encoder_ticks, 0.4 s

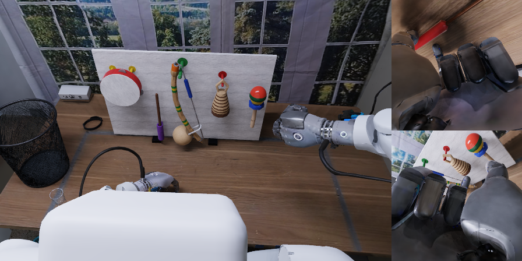R joints -79 -63 51 -135 -116 54 -44, 466 -298 381, 94 -9 -32, -8 -100 5, 36, tips -47 -145 227, -43 -190 227, -17 -149 123, 4 -150 118, 19 -160 112. L joints 59 42 31 -117 43 11 -23, 442 37 10, -7 -26 -96, 100 -7 -5, 27, tips -68 142 223, -68 179 224, -34 144 125, -13 145 122, 3 152 114. Camera -144 -37 954, 71 0 -71, 0 -100 0
1148,1330,2628,515,731,2658,1546,36,-47,-145,227,-43,-190,227,-17,-149,123,4,-150,118,19,-160,112,2715,2528,2405,722,2542,2175,1782,27,-68,142,223,-68,179,224,-34,144,125,-13,145,122,3,152,114

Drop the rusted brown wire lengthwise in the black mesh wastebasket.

1148,1330,2628,515,731,2658,1546,38,-47,-146,227,-42,-189,227,-17,-149,123,4,-150,118,19,-160,112,2715,2525,2408,729,2541,2172,1783,14,-65,148,221,-65,172,222,-34,144,125,-13,145,122,3,153,113
